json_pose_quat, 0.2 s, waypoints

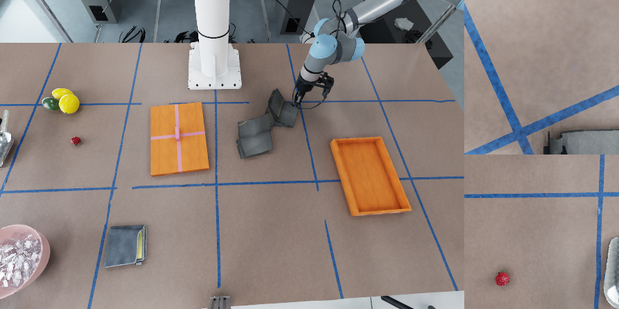R 438 -711 219, -5 12 -99, -2 -99 -12, 88. L 228 369 25, 1 0 -100, 91 -42 1, 12. Camera 848 4 825, -42 6 -91, 5 100 4
{"right": {"position": [0.438, -0.711, 0.219], "rotation": [0.060, -0.998, 0.009, 0.025], "gripper": 0.088}, "left": {"position": [0.228, 0.369, 0.025], "rotation": [0.003, 0.844, 0.536, 0.001], "gripper": 0.012}}

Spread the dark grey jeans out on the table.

{"left": {"position": [0.226, 0.369, 0.024], "rotation": [0.003, 0.846, 0.534, 0.001], "gripper": 0.000}}
